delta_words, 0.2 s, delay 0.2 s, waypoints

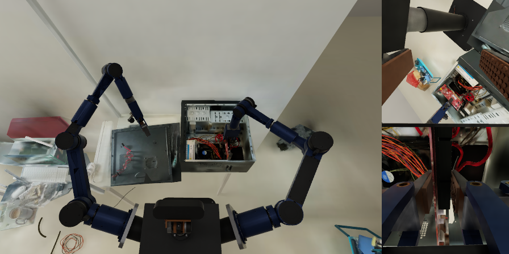R 226 1154 567, -1 100 0, 100 1 0, 17. L -230 882 482, 32 80 -51, -41 60 69, 74. Camera 1366, -1 86 50, 100 1 0

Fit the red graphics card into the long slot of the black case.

R down 25 near 5 tipaway 1 close 17 L right 2 down 4 tipaway 0 open 1
